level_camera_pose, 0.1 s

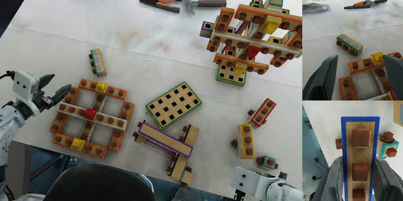R 290 616 17, 19 96 20, 34 -25 91, 31. L -250 543 278, 51 31 80, 85 -1 -53, 56. Camera 687, 0 92 38, 100 0 0
R572654254519596520534475591031 L437636320551531580585499447056

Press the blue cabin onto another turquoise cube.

R572654254518596519535476591000 L437636320551531580585499447055
